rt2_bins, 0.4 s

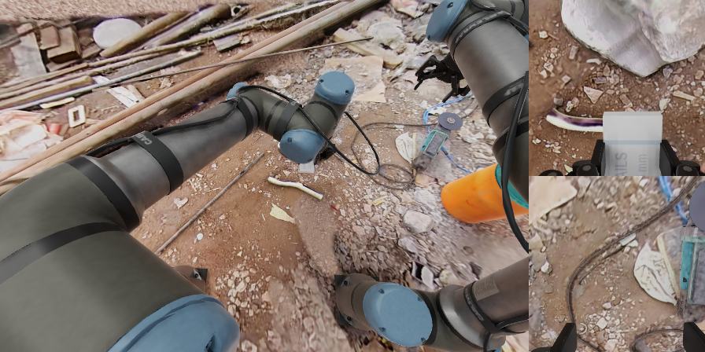R 622 -500 241, 0 0 -100, -56 -83 0, 88. L 411 -110 150, 0 0 -100, -1 -100 0, 46. Camera 80 9 776, 40 3 -92, 4 -100 -2

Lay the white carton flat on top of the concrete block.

0 128 128 128 128 128 128 0 202 111 126 128 128 190 237
